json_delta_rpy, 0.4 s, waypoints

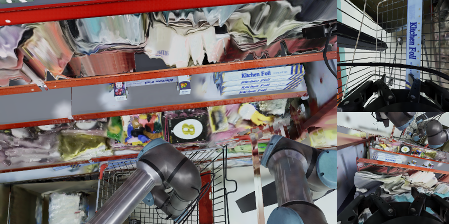R 321 -391 543, 53 -2 -85, 14 99 7, 87. L 211 97 -584, -31 14 -94, 85 -39 -34, 68. Camera 58 162 1226, 32 -16 -94, -45 -89 0

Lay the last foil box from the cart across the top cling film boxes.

{"right": {"rotation": {"roll": 0.0, "pitch": -0.1, "yaw": 0.0}}, "left": {"position": {"x": 62.4, "y": 47.8, "z": -14.2}, "rotation": {"roll": -4.8, "pitch": -9.8, "yaw": -0.9}}}
